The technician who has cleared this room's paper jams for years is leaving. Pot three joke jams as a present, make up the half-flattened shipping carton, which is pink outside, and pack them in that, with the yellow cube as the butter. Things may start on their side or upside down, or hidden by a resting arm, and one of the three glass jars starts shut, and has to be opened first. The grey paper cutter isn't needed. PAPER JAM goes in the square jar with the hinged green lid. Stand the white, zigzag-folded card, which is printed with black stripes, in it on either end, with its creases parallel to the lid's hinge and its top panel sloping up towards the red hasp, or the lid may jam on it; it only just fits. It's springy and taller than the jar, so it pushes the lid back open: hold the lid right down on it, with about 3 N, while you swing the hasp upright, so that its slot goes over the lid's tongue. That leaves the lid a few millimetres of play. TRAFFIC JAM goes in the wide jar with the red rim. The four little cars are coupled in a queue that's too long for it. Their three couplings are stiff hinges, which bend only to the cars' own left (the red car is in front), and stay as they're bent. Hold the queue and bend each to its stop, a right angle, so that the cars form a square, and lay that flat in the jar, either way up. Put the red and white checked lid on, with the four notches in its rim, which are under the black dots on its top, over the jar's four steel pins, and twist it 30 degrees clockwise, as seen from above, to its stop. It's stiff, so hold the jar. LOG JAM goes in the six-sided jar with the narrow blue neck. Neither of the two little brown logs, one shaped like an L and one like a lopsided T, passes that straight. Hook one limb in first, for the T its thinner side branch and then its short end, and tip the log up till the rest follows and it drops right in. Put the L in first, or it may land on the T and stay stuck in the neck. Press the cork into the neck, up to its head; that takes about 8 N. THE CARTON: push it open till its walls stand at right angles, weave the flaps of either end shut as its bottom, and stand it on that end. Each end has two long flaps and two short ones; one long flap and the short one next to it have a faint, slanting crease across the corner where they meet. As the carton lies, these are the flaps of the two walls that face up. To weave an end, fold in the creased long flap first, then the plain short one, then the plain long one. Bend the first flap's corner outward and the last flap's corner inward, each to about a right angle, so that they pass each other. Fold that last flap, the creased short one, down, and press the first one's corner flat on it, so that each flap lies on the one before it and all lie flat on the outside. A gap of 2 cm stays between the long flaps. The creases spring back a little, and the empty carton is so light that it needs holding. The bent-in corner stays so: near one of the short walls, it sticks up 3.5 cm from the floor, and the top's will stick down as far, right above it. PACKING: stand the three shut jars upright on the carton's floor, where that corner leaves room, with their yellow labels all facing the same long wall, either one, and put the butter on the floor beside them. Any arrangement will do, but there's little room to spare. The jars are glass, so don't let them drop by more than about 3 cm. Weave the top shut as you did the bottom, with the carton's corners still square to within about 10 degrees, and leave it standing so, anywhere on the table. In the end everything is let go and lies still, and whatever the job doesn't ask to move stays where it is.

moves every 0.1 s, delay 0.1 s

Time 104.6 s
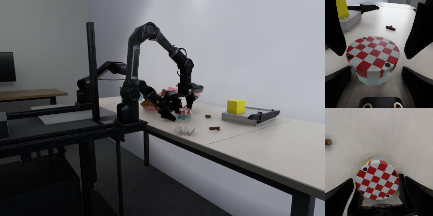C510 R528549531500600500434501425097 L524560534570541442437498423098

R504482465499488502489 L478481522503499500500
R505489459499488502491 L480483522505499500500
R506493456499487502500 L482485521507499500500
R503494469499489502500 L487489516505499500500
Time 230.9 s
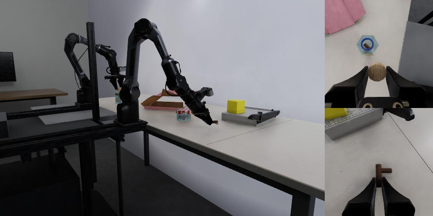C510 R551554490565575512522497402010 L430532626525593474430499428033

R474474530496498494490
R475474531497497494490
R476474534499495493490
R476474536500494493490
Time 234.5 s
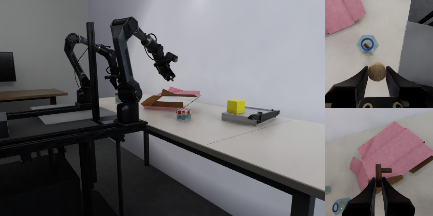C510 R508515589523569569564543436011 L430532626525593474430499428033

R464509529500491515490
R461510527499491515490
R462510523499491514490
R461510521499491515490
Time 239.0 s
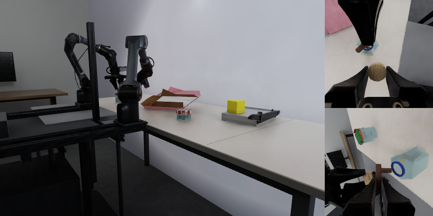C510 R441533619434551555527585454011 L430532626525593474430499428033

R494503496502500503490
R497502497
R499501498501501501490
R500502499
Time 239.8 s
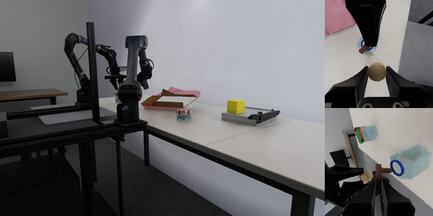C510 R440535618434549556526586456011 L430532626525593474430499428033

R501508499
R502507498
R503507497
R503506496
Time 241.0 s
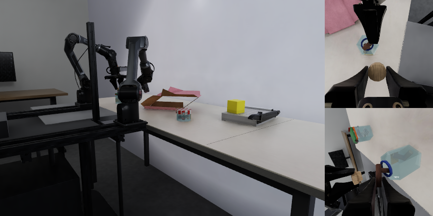C510 R442540616434549557526586456011 L430532626525593474430499428033

R501504497497501501490
R501503498494502501490
R501503498492502501490
R501502500491502500490
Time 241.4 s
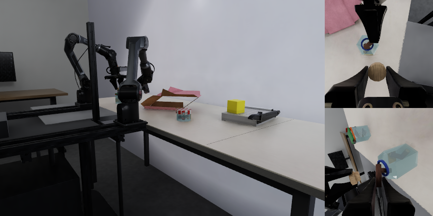C510 R442541615434551555524584451011 L430532626525593474430499428033

R500501501490502500490
R500501501490502500490
R499501500490503500490
R498501500490502500490
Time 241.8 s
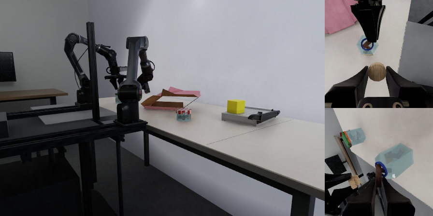C510 R443541616436557551522578441011 L430532626525593474430499428033

R499501501490502499490
R499501502490502499490
R498501502489502500490
R498500502489502500490
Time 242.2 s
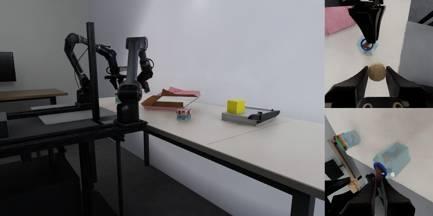C510 R443541616438563547521571432011 L430532626525593474430499428033

R498500502489502501490
R498500501490502501490
R498500501490502501490
R498500501490502500490
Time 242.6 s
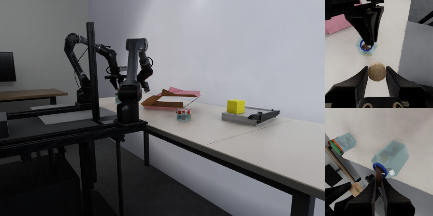C510 R443541618439567541519563425011 L430532626525593474430499428033

R498501501491501500490
R498501499494501500490
R498502497496500500490
R497503497
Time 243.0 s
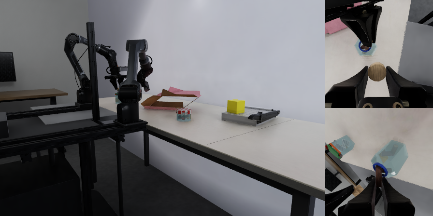C510 R443541619440570538517558421011 L430532626525593474430499428033

R497503497
R497502497
R497503496
R497503496
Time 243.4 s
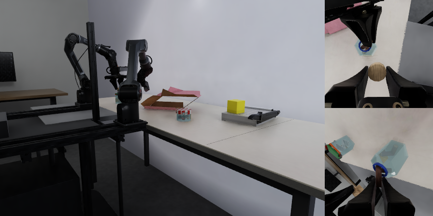C510 R443541619440570538518558421011 L430532626525593474430499428033

R498503497
R498503496
R497503496
R498503497
R498503497
R497503496
R497502497498499501514
R497501498
R497501499498499501509
R498499501
R498498501
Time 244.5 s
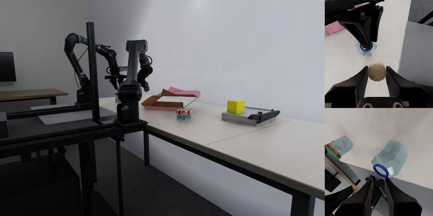C510 R442541619440571537517557420023 L430532626525593474430499428033

R497499500
R498499498
R498498498
R502491495
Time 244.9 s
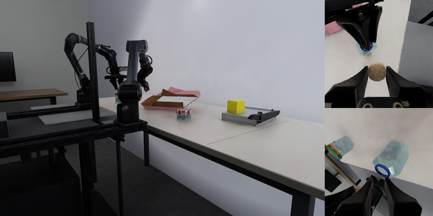C510 R442541619440571537517557420023 L430532626525593474430499428033

R505484493
R509476492
R513469492
R512471493
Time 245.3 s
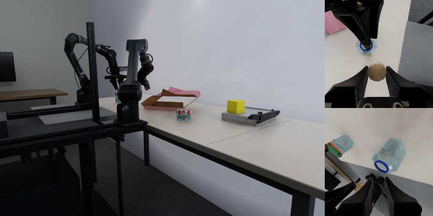C510 R444536617439571536518556419023 L430532626525593474430499428033

R510475494
R506484495
R503490497
R501494498
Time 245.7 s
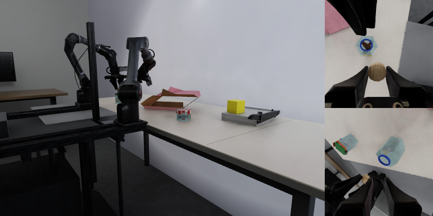C510 R447531616439571536517556419023 L430532626525593474430499428033

R501494499
R501494499
R501495499
R501495499
R501495499
R501495499
R501495499
R501495499
R501496499
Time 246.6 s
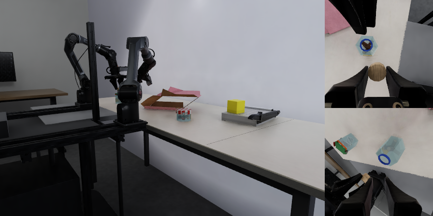C510 R447530616439571536518556419023 L430532626525593474430499428033

R500498500
hold
hold
R505499494
R510499488
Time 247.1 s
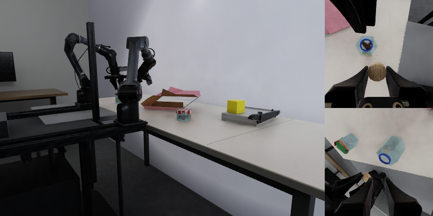C510 R447529616439570536517557419023 L430532626525593474430499428033

R518501479 L502501499
R523502472 L504501498501500500490
R524502470 L511504496503500502490
R523501470 L517506494504500503490
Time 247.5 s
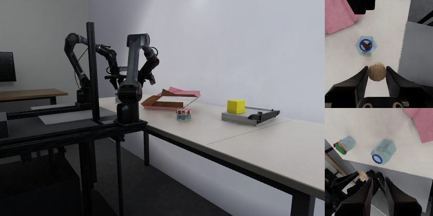C510 R455529608440571536518556419023 L430533624524594474430498429033

R517501476 L526508494506500504490
R512501482 L530507496508500504490
R505501489 L525505497507499502490
R501501494 L522504498506499501490
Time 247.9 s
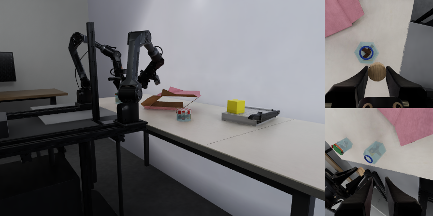C510 R461529602440571537518556419023 L437536622517596479430497429033

R498501497 L520504498505500501490
R498501498 L519504498504500501490
R498501498 L516502499504500500490
R498501498 L514502499504500499490
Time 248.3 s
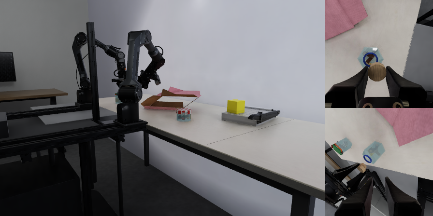C510 R461529601440571536518557420023 L441538621513598482430497429033

R497501498 L513502499503501499490
R497501498 L513503499503501499490
R498501499 L512502500
L510503500
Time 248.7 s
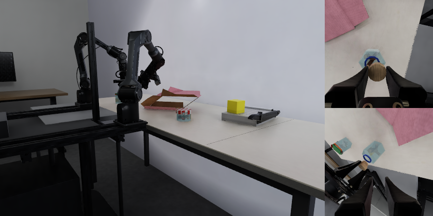C510 R461529601439571536518557419023 L443540620511598484430497429033

R498500499 L509504501
L508502501
R498501499 L506501501
L505500500
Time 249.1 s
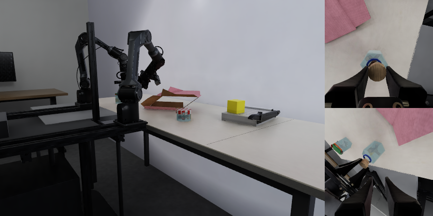C510 R461529601439571536518557419023 L444541620512598485430498429033

L504499500
L504499500
L504499500
L504499500
L504499500
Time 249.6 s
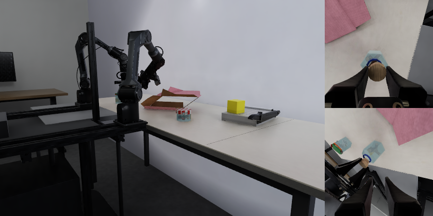C510 R460529601439570536517557419023 L444541620512598485430498429033

L504499501
L503499501
L502499501
L502499501
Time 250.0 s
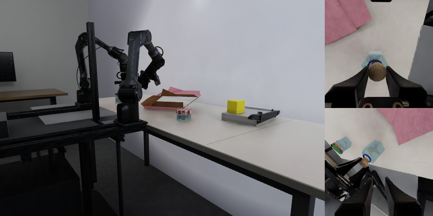C510 R460529601439570536517557419023 L445541620513598486429499429033

L502499500
L502499500
L502499501
L502499501
L502499501
L502499501
L502499501
L502499501
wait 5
L501500501
L502500502501499500490
L502501502
L501501502
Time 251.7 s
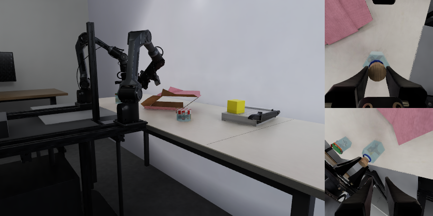C510 R460529601439570536517557419023 L446540621514598486429500429033

L499501501
L497501500499500501490
L497501500
L497501499
L498501499
L498501499
L497501499
L498501499
L498501499
L498500499
L498500499
L498500499
L498500499
L498500499
L498500499
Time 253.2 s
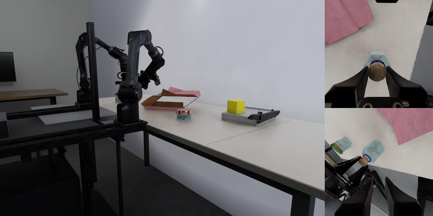C510 R460529601439570536517557419023 L446541621513598487429500429033

L497500499
L497501499
L497501499
L497501499
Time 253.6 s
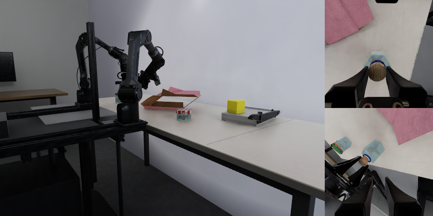C510 R460529601439570536517557419023 L446541621513598486429500429033

L497502499
L496503499
L496504499
L496505499
L497505500
L498505500
L498505500
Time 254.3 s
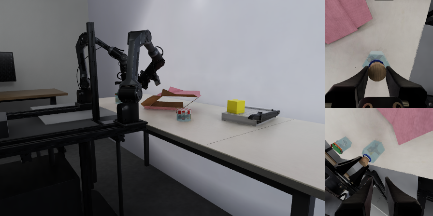C510 R460529601439570536517557419023 L445541621513598486429499429033

L498504500
L498504500
L499503500
L498503500
L498503500
L499503500
L499503500
L498503500
L498503500
L498503500
L498503500
L499503499
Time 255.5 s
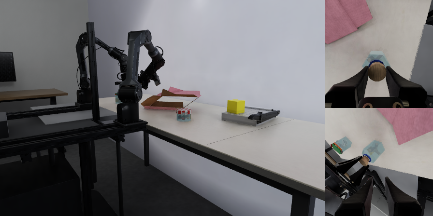C510 R460529601439570536517557419023 L445542621513598486429499429033

L498502500
L498502500
L498502500
L498504500
L498506500
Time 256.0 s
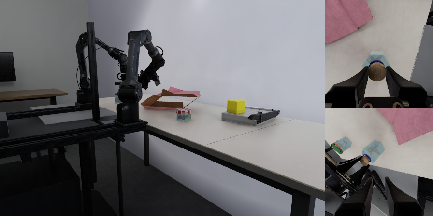C510 R460529601439570536517557419023 L445542621514598486429500429033

L498508500
L497508500
L496508500
L495510500
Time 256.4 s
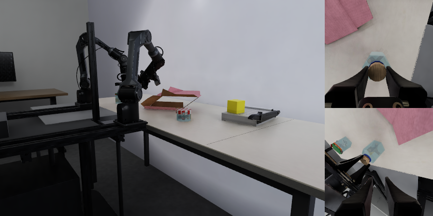C510 R460529601439570536517557419023 L445543621514598486429500429033

L494512501
L493512501
L494510500
L494509500
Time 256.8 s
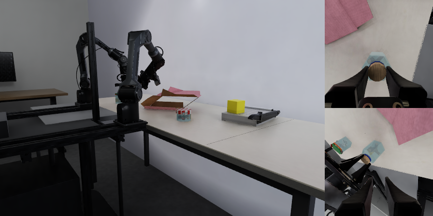C510 R460529601439570536517557419023 L445544621515598486429500429033

L494509500
L494509500
L494509500
L494510500
L494509500
L494509500
L494509500
L494509500
L494509500
L494509500
L494509500
R505500498500504497500 L495504500
R510500496501508495500 L497498500
R519501495502514492500 L498493502501499502490
R527503493502518490500 L500488504501498502490
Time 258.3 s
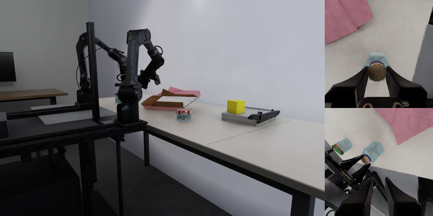C510 R461529599443572541515557419023 L445544621515598486430500429033

R533503492503521488506 L503486516501491500490
R536503491504523487506 L506485527501484499490
R537503491505523487506 L507486535501479498490
R538503491505523487500 L508486538501477498490
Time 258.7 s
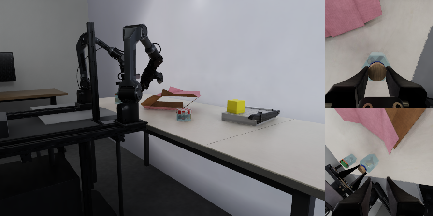C510 R471529596464576554503559419030 L446541628516598488441500419033

R539502491506522487500 L508487539501477498490
R540502490506522487500 L507489540501477499490
R541501489506522486506 L506492541501477500490
R541501489507522486506 L505493542501477501490
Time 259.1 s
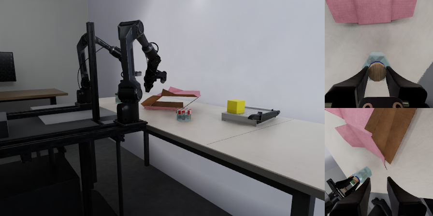C510 R482530592488575565493564424034 L448539640520598493464501407033

R542500489507521486506 L505494543500477501490
R543500489508521486500 L504495544500476501490
R544499488508520486505 L502496544500476501490
R545499488508520485500 L501496544500477501490
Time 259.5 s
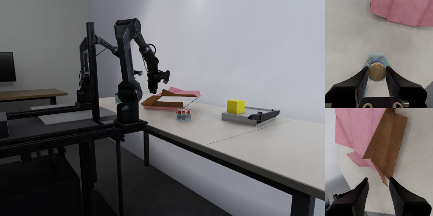C510 R494531588514570570486571431042 L449538654520598498491500400033

R546498488508521485500 L499497545500477501490
R547498488509521485500 L498497546500477501490
R548498487509521484500 L496498546501476500490
R548498488509520484500 L494498546501476500490
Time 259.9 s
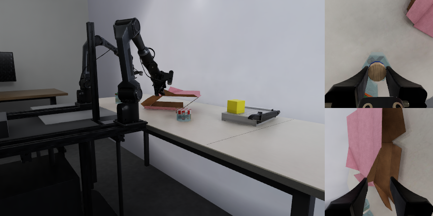C510 R508531584540560569483579442043 L447539669519598502517499402033

R534500492505513488500 L495497531501484500490
R533501494504512489500 L494497531501485500490
R535503495504512489500 L493497534501483500490
R528503496503510491500 L495496528501486500490
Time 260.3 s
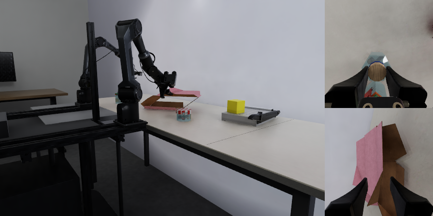C510 R519532582558550565484584449043 L445540679518598505537498407033

R522502498503507492500 L493495528501486500490
R516502500502504493500 L493495526501487500490
R514503500501504494500 L493495525501487500490
R512502500501503496500 L494495521501490500490
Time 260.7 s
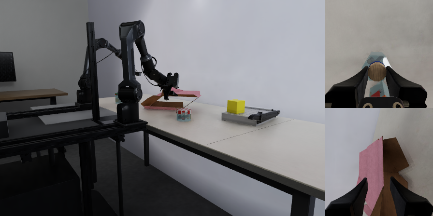C510 R524532581565544562486587452043 L443541687517598508550498414033

R508501500500502497500 L496498517501493500490
R506500501 L497500513501494500490
R505500501 L498501511502495500490
R505500501 L499500512502496500490
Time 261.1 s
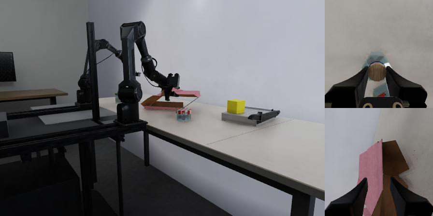C510 R525533581566544561486587452043 L441542690515599508556497418033

R505499501 L500498511503497499490
R504499501 L501499510503498499490
R505499501 L502500508503499499490
R505499501 L502503507503499499490
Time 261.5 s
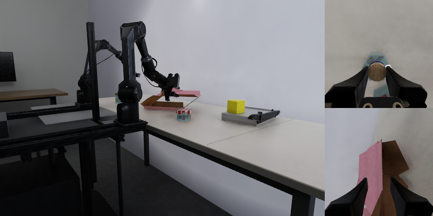C510 R525533581566544561486587452043 L441544691515599508558498419033

R505499501 L502501506503499499490
R505499501 L501500505
R504499501 L500500504
R505499501 L499500503
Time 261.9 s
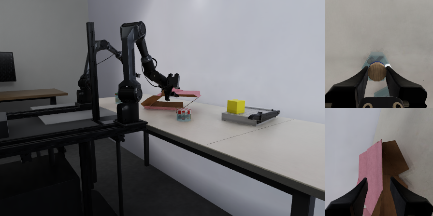C510 R525533581566544561486587452043 L441544692516598509558498419033

R505499501 L499500503
R504499501 L499500502
R505499501 L499500502
R505499501 L499500502
R504499501 L499500502
R505499501 L499500502
R505499501 L499500502
